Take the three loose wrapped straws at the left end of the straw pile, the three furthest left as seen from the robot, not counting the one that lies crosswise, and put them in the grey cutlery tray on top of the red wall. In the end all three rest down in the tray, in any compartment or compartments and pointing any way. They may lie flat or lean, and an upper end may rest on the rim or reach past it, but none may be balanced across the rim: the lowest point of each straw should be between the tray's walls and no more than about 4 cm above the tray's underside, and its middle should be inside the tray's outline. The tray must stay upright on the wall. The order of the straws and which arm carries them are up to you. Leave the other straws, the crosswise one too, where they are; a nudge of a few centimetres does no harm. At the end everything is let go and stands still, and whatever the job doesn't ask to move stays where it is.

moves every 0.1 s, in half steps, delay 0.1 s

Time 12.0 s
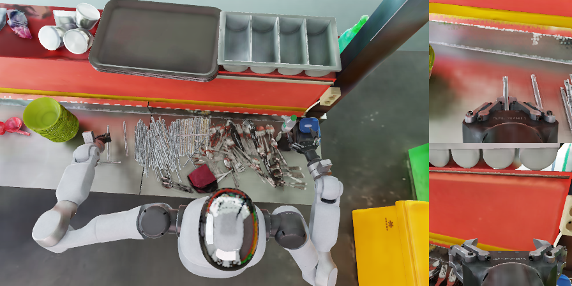C573 R600756349479525595597497522102e608767194 L358808363492575565599499513008e370713232

L574424507514512497493
L572424507514512497493
L544454506508508498493e505494480
L518484503e500490498
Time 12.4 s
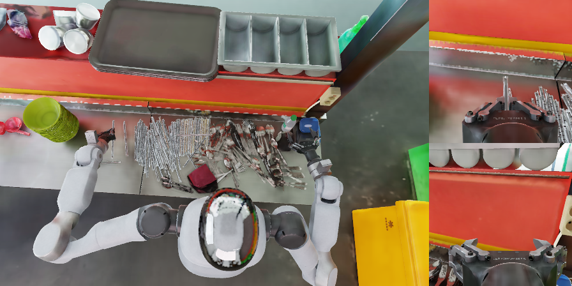C573 R600756349479525595597497522102e608767194 L371795365498570572600497506008e372714225

hold
hold
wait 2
L518482503504502500493
L534464504508504498493
